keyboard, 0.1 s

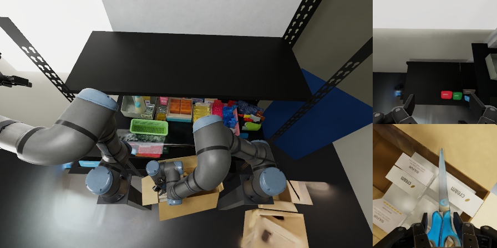R -122 1197 220, 12 99 -12, -71 0 -70, 46. L -747 601 552, 0 88 48, 100 0 0, 88. Camera 1015, 2 86 51, 100 -2 0

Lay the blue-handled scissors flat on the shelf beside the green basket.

R> a1 r6 w1 x39
